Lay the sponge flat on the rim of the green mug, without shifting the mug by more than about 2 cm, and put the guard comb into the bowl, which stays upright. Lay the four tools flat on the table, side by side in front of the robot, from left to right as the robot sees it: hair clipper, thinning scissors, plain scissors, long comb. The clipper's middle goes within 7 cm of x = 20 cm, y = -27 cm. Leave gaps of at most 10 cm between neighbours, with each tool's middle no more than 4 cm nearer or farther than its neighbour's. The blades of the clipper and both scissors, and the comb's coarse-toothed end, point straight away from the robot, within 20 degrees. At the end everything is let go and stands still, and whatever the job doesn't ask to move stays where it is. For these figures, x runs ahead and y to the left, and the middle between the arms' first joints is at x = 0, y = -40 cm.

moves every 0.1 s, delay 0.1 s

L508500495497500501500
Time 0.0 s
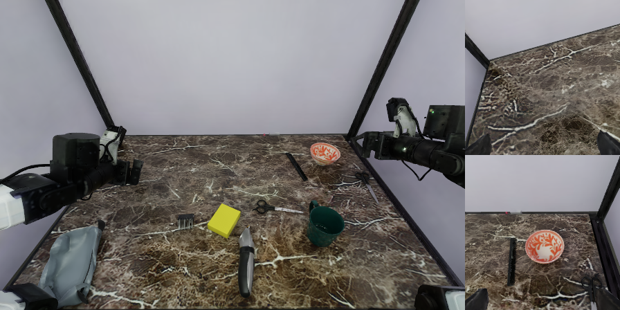C540 R599588369489543589599508508091 L422599363500546589597521488091

L516501490494499501500
L524500485490498501500
L528496484489496500500
L526495484488493500500
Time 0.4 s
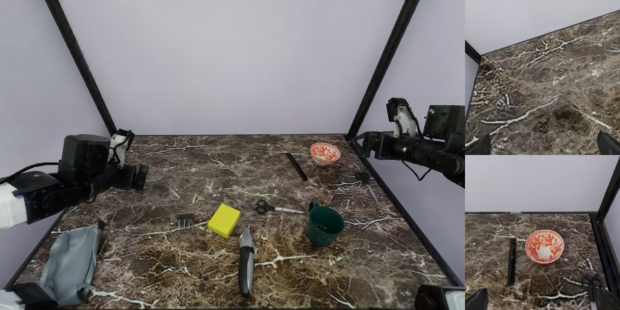C540 R599588369489543589599508508091 L428601360502552585596523484091

L524499481487491500500
L523504479485490500494
L523506477484490500494
L524509476484489500492
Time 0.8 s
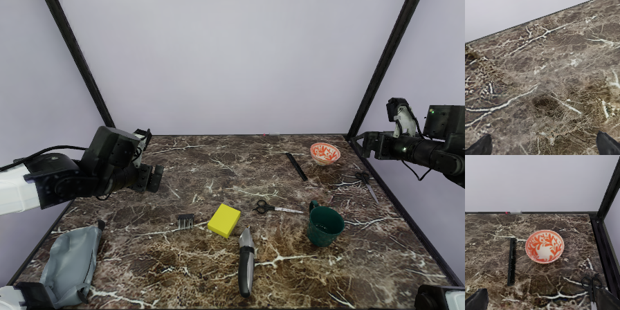C540 R599588369489543589599508508091 L439601354501563577596520482088

L525511474483489499495
L516509479487490499500
L515513480486489498494
L517516480486489497494
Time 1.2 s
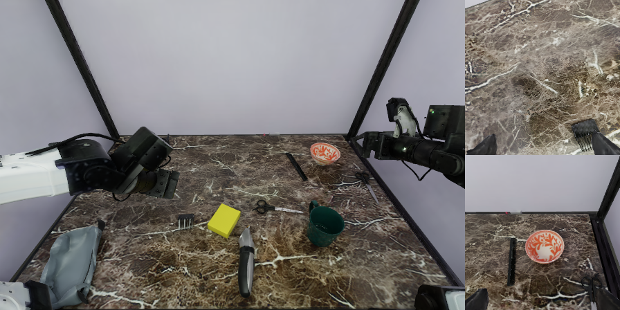C540 R599588369489543589599508508091 L449605348498575566597517483081

L524518479485490496500
L526527478483491494500
L521529480483491493500
L516529483484491493500
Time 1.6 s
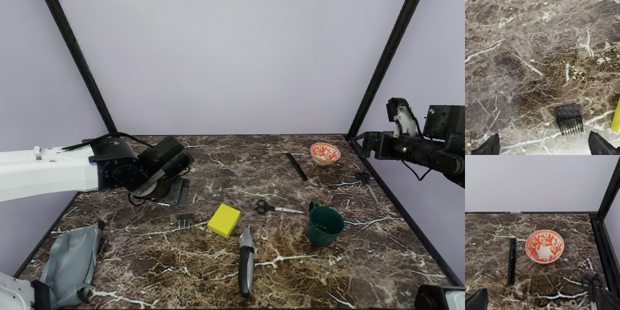C540 R599588369489543589599508508091 L456613343495584554598513488076

L513519488488493494500
L511515491491494494500
L509512494492495494500
L508512495493495495500
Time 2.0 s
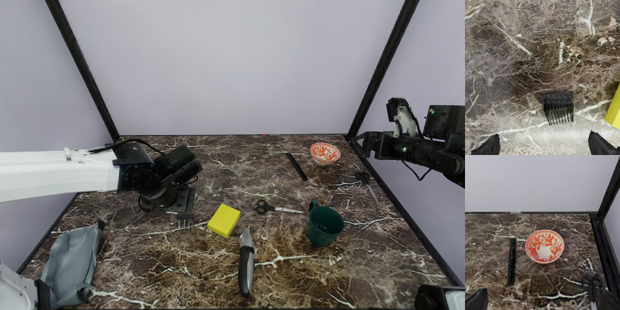C540 R599588369489543589599508508091 L459621339496590543599508493076

L507513497494495496500
L506510498495496496500
L505509500496496496500
L504508501497496496500
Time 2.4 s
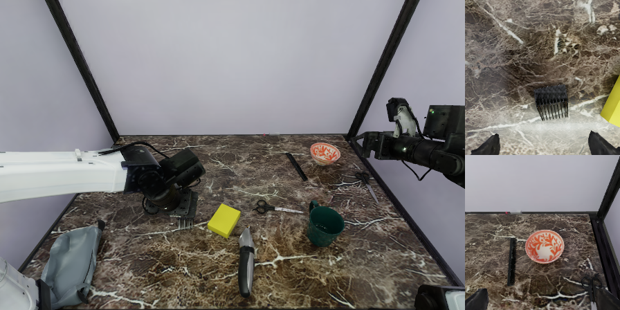C540 R599588369489543589599508508091 L460624337498593537600505494076

L502510501497496497500
L501512501496496497500
L499512500496496498500
L499509500497497499500
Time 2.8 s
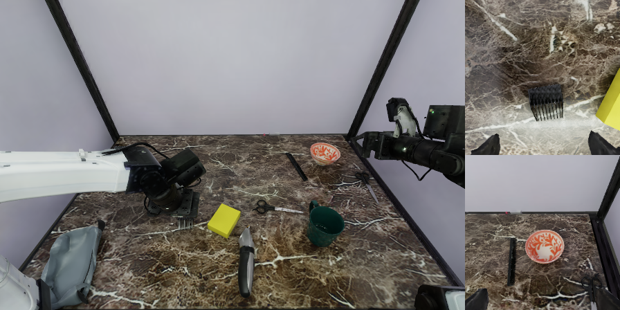C540 R599588369489544589599508508091 L462626337500594535600502496076

L499506500498497499500
L499504500
L498504500
L498504500
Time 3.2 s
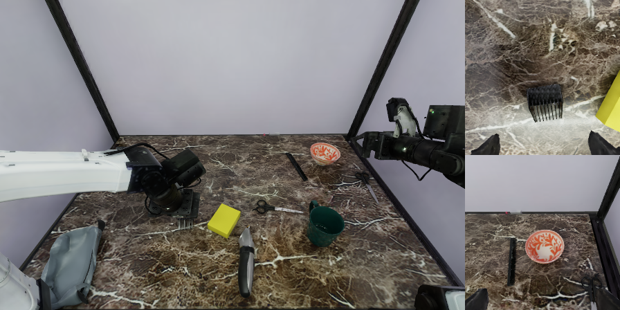C540 R599588369489544589599508508091 L462627337501594533600501496076

L498504500
L499502500
hold
hold
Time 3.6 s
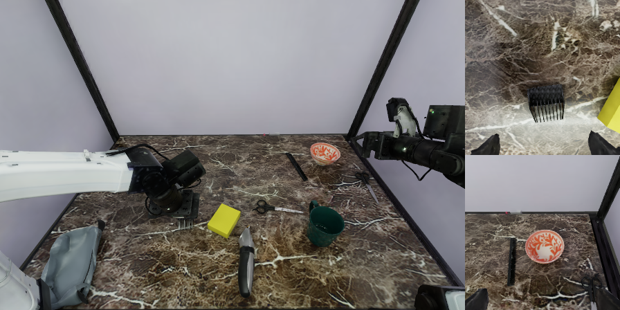C540 R599588369489544589599508508091 L461628337500595533600501498076

hold
L500508503500496501500
L500517507500492501500
L500524508500490500500
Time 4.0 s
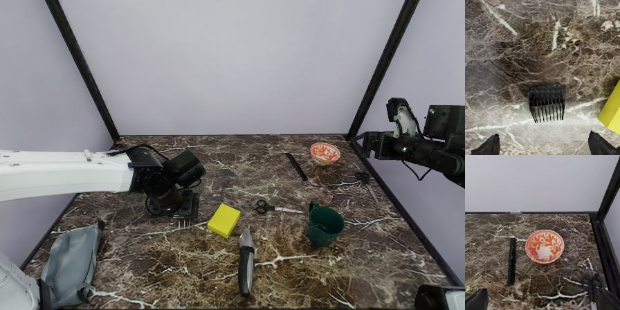C540 R599588369489544589599508508091 L461629338499595532600501500076

L500526509501490500500
L500516508502493499500
L502512507503496499500
L502510507504498499500
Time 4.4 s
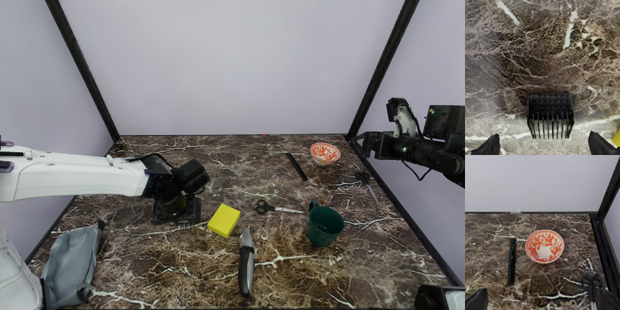C540 R599588369489544589599508508091 L461637339496595530600502508076

L501508505503498500500
L500509504503499501500
L500508505
L499506504503500501500
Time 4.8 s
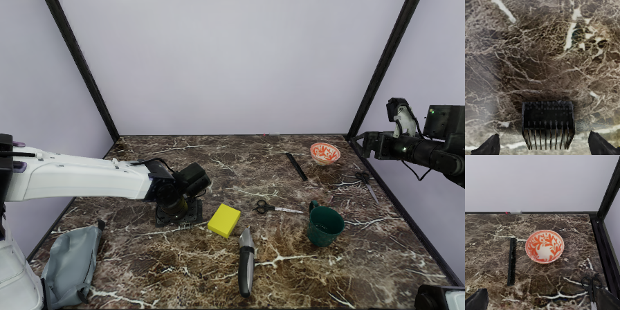C540 R599588369489544589599508508091 L462641339497595530600500510076

L499506504
L499506504
L499506504
L499506503
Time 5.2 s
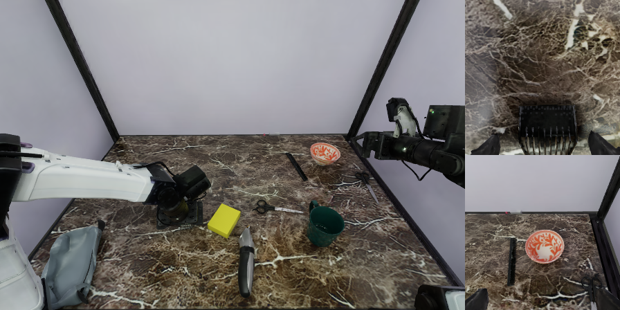C540 R599588369489544589599508508091 L462643339497595530600500510076

L499504504
L499503504
L499501504
L498501503
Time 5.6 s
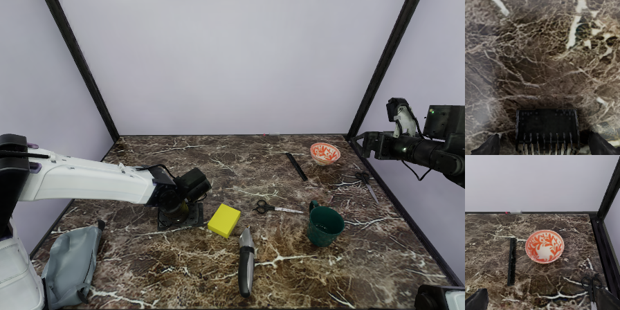C540 R599588369489544589599508508091 L462645339497595531600500510076

L498501503
L498501502
L498501502
L497501502
L498501502
L498501501
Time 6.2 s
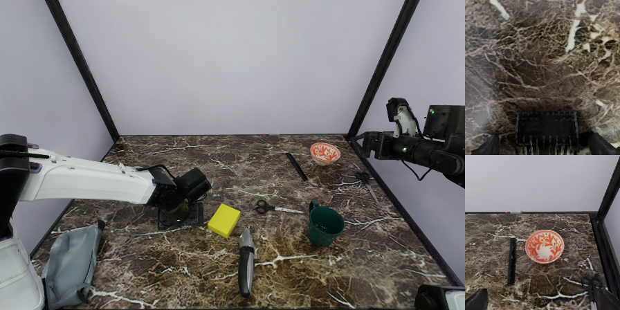C540 R599588369489544589599508508091 L462645340497595532599500510076

L498501500
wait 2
L499501498
L499501498
L499501499
L498501499
L498501499
L498501499499500501460
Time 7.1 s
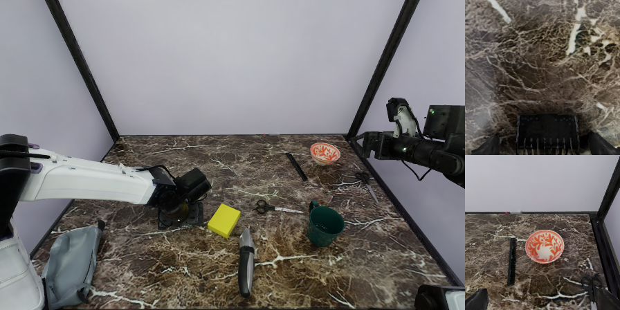C540 R599588369489544589599508508091 L462645340496594533599500510076

L498501499499500501460
L498501498499500501473
L499501497499500500488
L499501498499500500488
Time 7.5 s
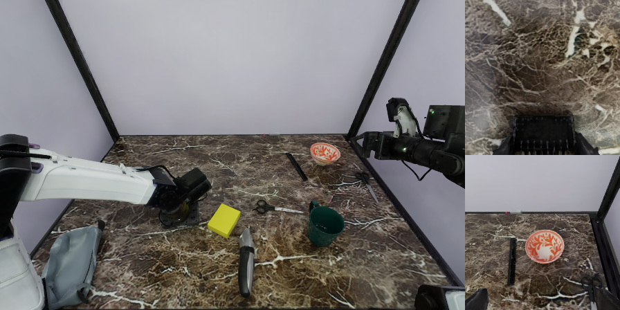C540 R599588369489544589599508508091 L462645341496594534599500511048

L499501498499500500488
L499491498
L500481498
L503467501
L508452504500502500490
L523448515501503497490
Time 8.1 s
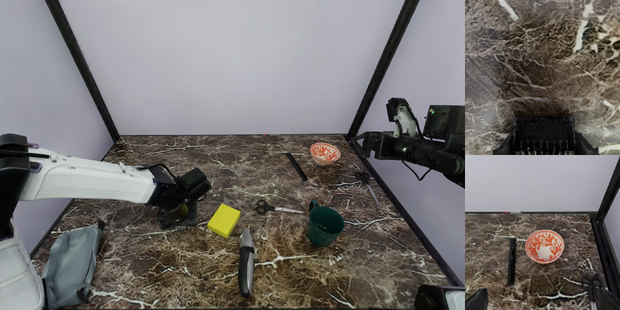C540 R599588369489544589599508508091 L460643340493595531599504510048

L535449524503503495490
L540461528503503495490
L541477527501504498490
L540488524500504499490
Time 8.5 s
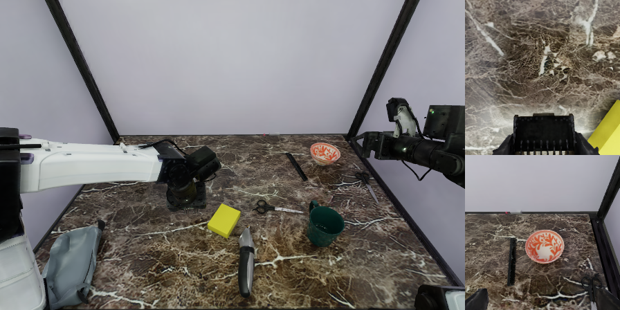C540 R599588369489544589599508508091 L469632347495594533600502509048

L541489524500505498490
L542486524501505497490
L542484524502505496490
L541484522502505495490
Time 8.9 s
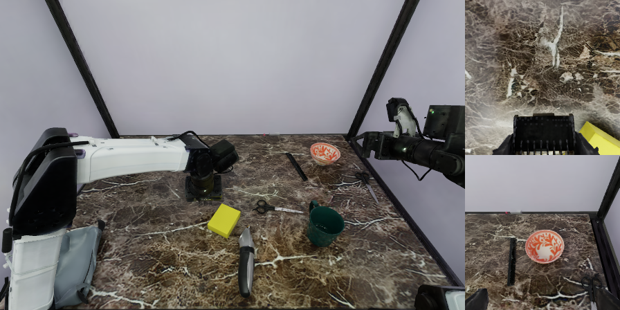C540 R599588369489544589599508508091 L479633355494595532600504507048

L539485520502505496490
L536486517501504496490
L535487517501504495490
L532489514501504496490
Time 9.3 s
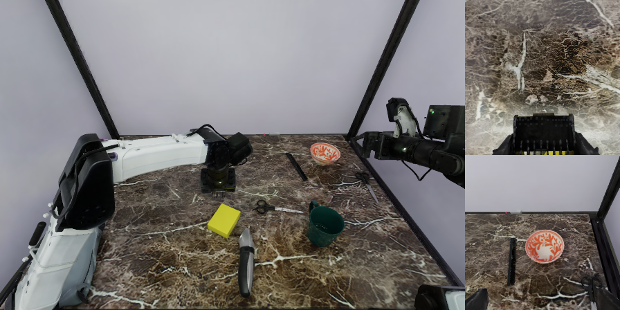C540 R599588369489544589599508508091 L489633362495594533600503504048

L530490513501504496490
L529495511501504496490
L527499510501504496490
L521504506500504496490
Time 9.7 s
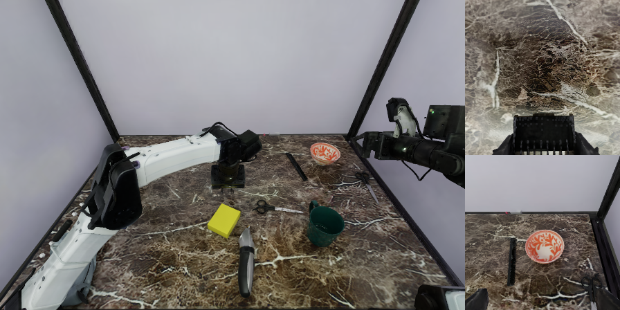C540 R599588369489544589599508508091 L496635367496594533600503503048

L517506503500504496490
L513501500500503496490
L513498501501503495490
L513500502501502495490
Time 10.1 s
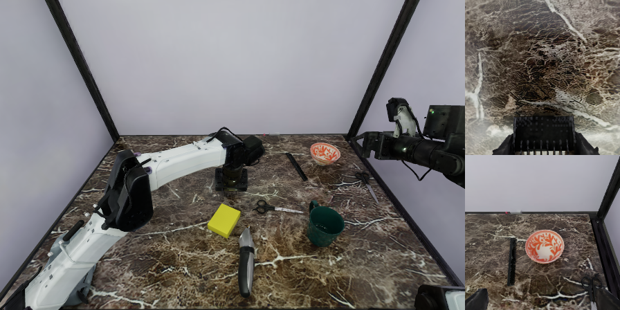C540 R599588369489544589599508508091 L498640368495595532600505501048

L514501502501502495490
L514502502502502494490
L514501503502502494490
L515497503502502493490
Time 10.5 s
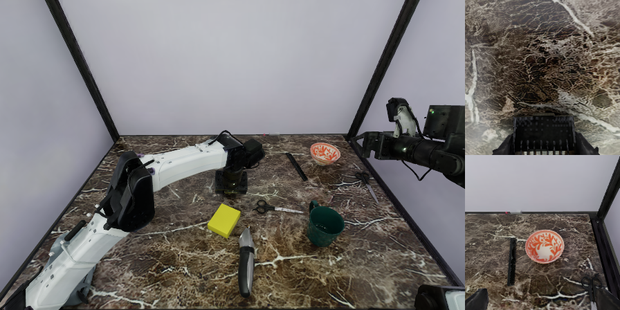C540 R599588369489544589599508508091 L497643367493595531600507501048

L516493504503502493490
L515496503502502493490
L514497502502502494490
L513498502501502494490
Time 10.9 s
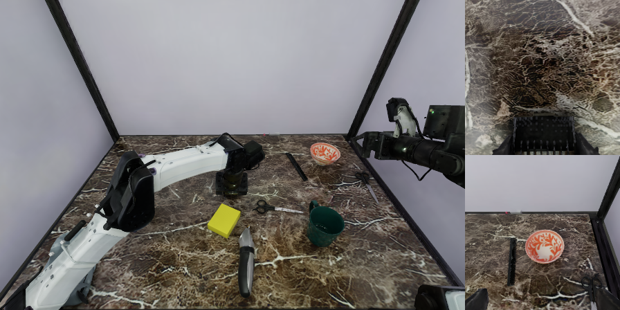C540 R599588369489544589599508508091 L498644368494595531600506501048

L512498501501502494490
L512498501501502494490
L512498501501502495490
L512498501501502495490
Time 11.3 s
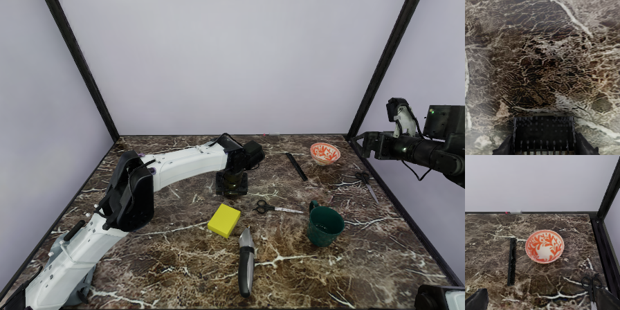C540 R599588369489544589599508508091 L498644368495595532600506501048

L512498501501502495490
L512498501501502495490
L511498501501502495490
L509498500500501496490
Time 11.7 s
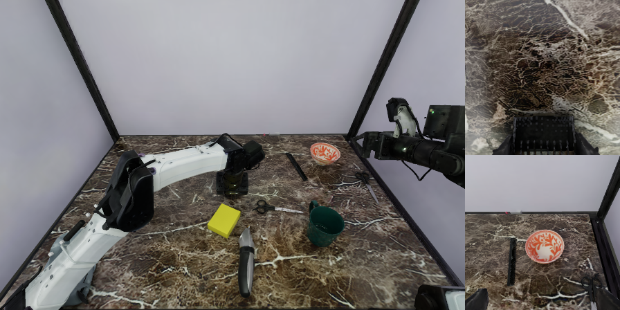C540 R599588369489544589599508508091 L499644368496594533600504500048

L506497499
L504497498
L503497498
L503497499
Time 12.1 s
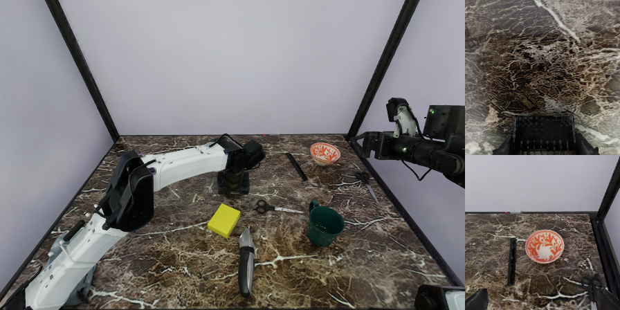C540 R599588369489544589599508508091 L500644369498594533600502500048

L502497499
L502497499
L502497499
L501497499
L500497500
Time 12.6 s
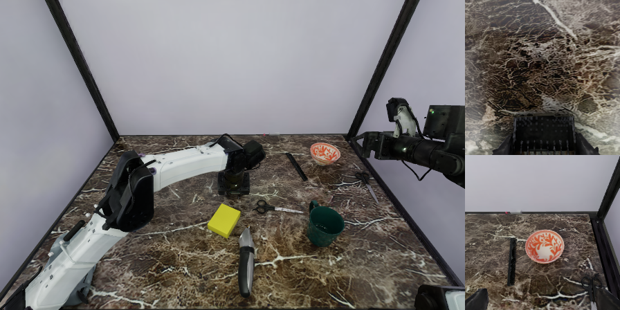C540 R599588369489544589599508508091 L501644368500595532600501499048

L498498502
L497497504
L497497504
L497498504
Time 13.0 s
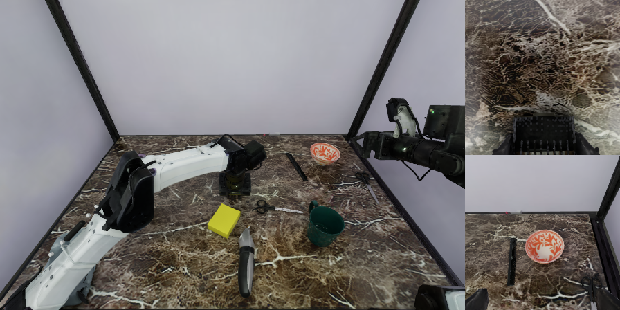C540 R599588369489544589599508508091 L502644367500595531600500498048

L496500503
L496501502
L497501502
L497501501501500501514
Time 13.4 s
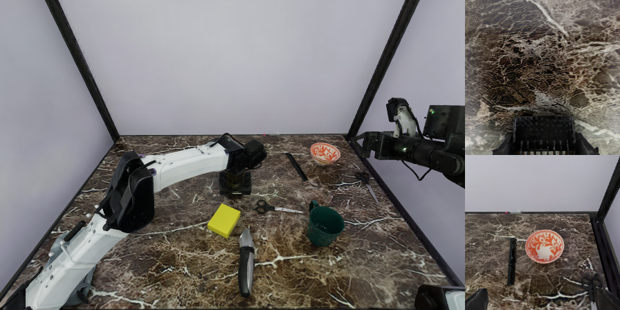C540 R599588369489544589599508508091 L502644367501595532600500498048

L497501501501500501512
L498501501501500501510
hold
hold
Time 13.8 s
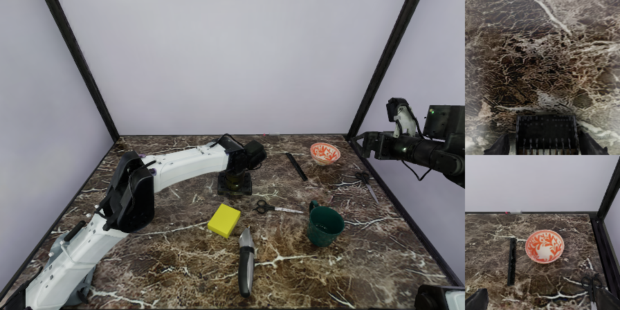C540 R599588369489544589599508508091 L501644367500595532600501498060

hold
L500489501
L501479501
L501468499504503499500
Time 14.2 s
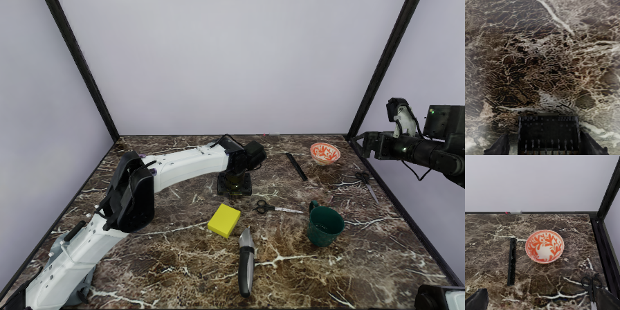C540 R599588369489544589599508508091 L501644367499595532600502498060

L500458497507506499500
L497458492509508499500
L498451490511509497500
L503447489513509494500
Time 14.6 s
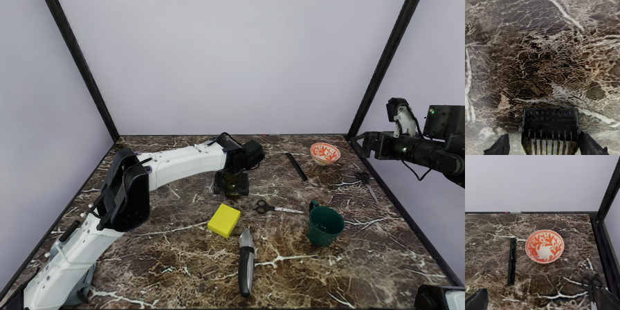C540 R599588369489544589599508508091 L497641366496594533600506495060

L507450489514509492500
L505459487513509493509
L503466486513509493509
L503469485513509493511
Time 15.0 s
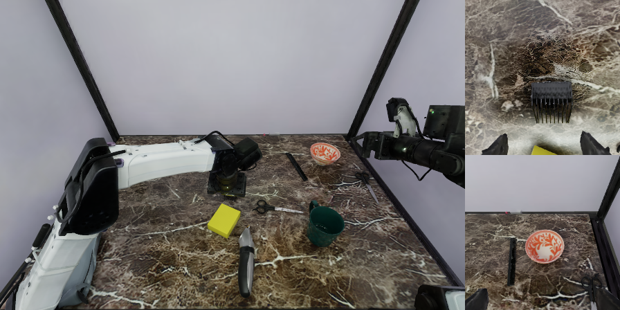C540 R599588369489544589599508508091 L495633360500591541599505488065

L503470484514509492505
L504469483514510491509
L504469482515510491506
L503471481515510491510
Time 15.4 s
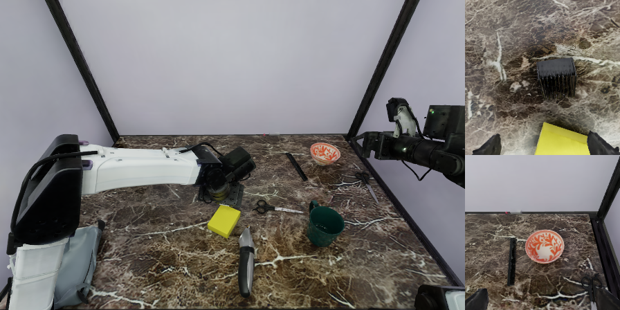C540 R599588369489544589599508508091 L491631352504588547598506480076

L503473481515510490507
L502475479515510490510
L502476478515510489507
L502475477516511489500
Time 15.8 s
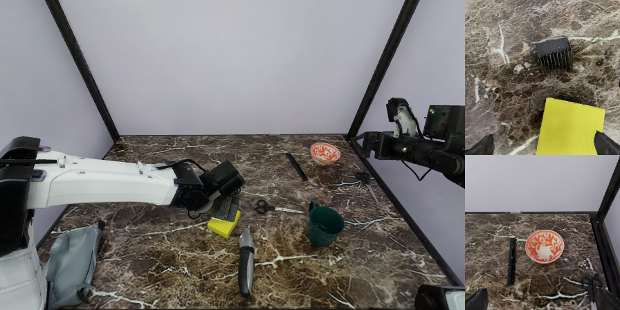C540 R599588369489544589599508508091 L487630343512583554595506471088

L503476477515510488500
L507476485513508489500
L508477489512507489500
L508478491510506490500
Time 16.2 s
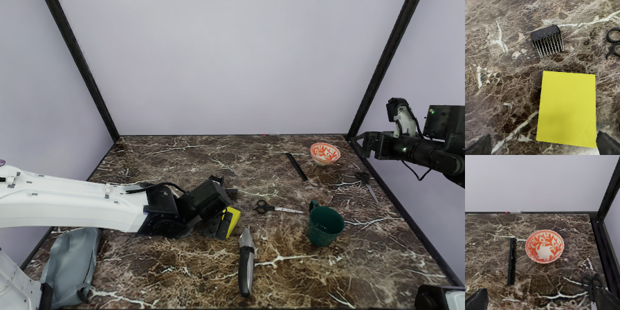C540 R599588369489544589599508508091 L484628335521577560592505462090

L505481489509506491500
L506481490508505492500
L508481494507504492500
L507482495507503493500
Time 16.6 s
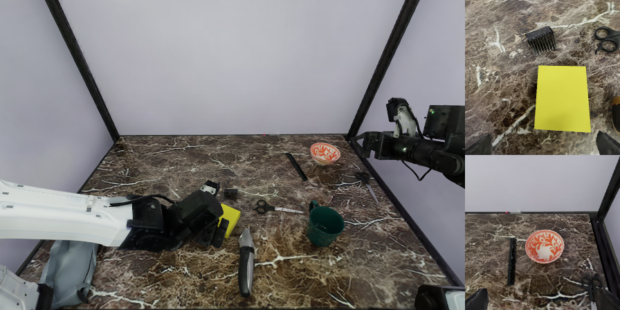C540 R599588369489544589599508508091 L483627331526573563590504458090

L506484495506503493500
L505484493506504493500
L505484493506504493500
L506483494506503493500
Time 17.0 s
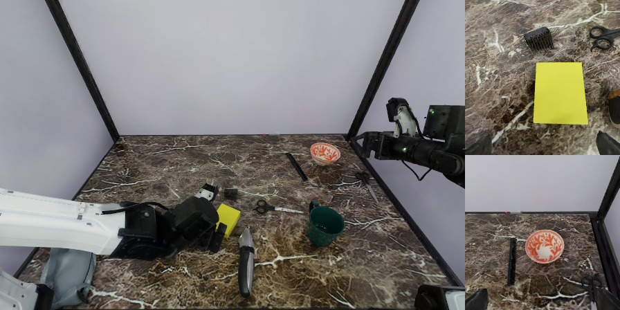C540 R599588369489544589599508508091 L482627329529571565589504455090

L507483497505502493500
L508484499504502494500
L508485501503501494500
L508486501503501495500
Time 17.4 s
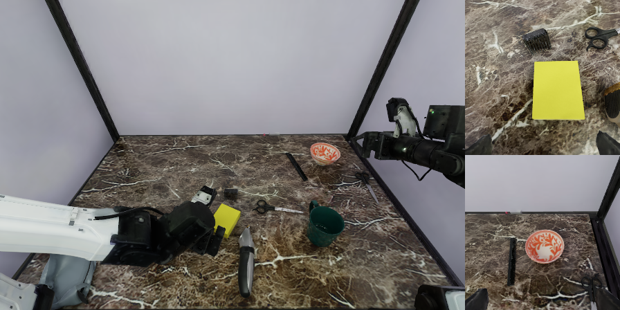C540 R599588369489544589599508508091 L482627328531569566589504454090

L507486501503501495500
L507486501502501495500
L507487500502501495500
L505490500502501496500
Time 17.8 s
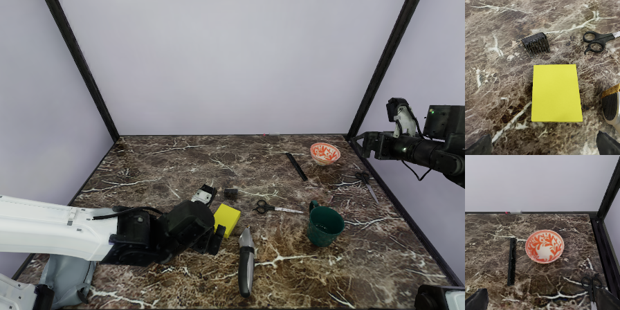C540 R599588369489544589599508508091 L483625328533567566589503454090

L504495500
L502499500
hold
hold
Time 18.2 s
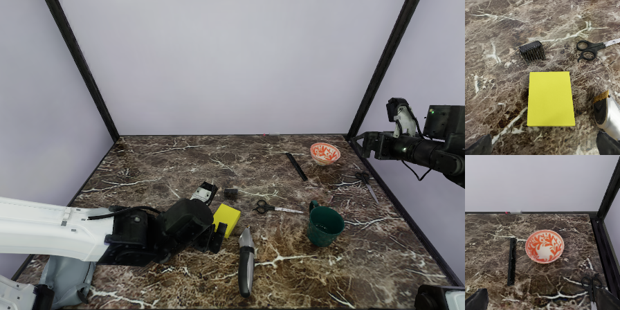C540 R599588369489544589599508508091 L484623328535565567588500453090

L499502500
L499502500
L499502500
L499502500
L499502500
L499502500
L499502500
L504507506501500500500
L508512513503501499500
L513519520505501498500
L515525524506501498500
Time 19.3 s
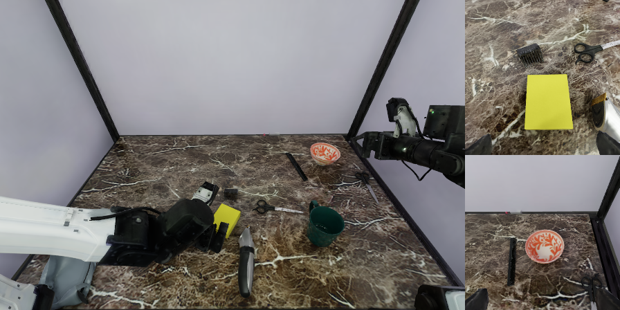C540 R599588369489544589599508508091 L486623329537563568588500452090

L515528524506500497500
L515525522506501495500
L513515516504501495500
L509513512503501496500
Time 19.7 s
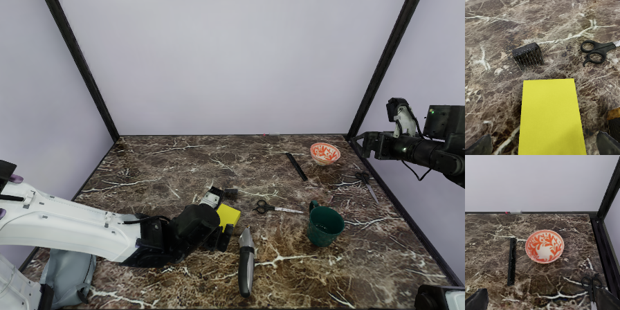C540 R599588369489544589599508508091 L489633334537560571588503452090

L508512508502501496500
L506512506501501497500
L503518504
L502516503
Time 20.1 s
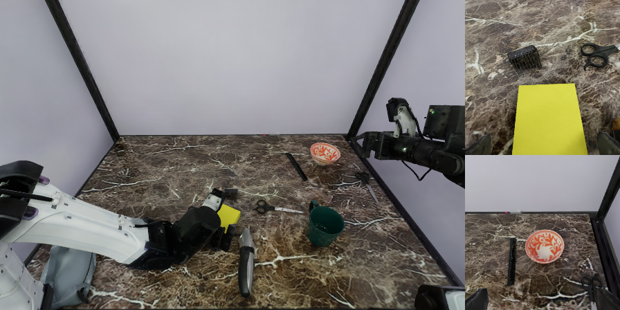C540 R599588369489544589599508508091 L490636336539557572587502451090

L502513503
L501514503
L501514503
L501513503
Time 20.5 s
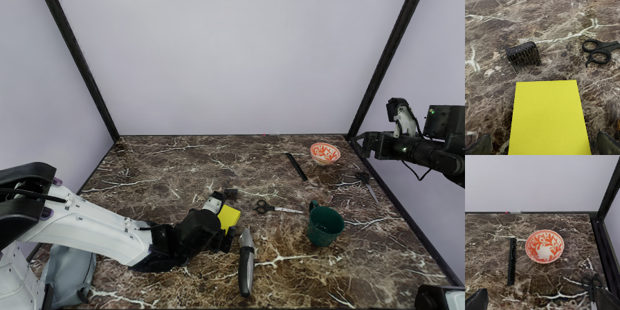C540 R599588369489544589599508508091 L491638336539557572587502451090

L500513502
L500512502
L501512503
L500513502
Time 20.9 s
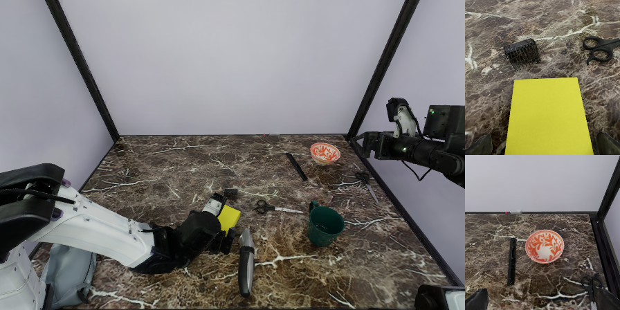C540 R599588369489544589599508508091 L491640336539556573587502451090

L500511502
L500509502
L500508502
L500508502
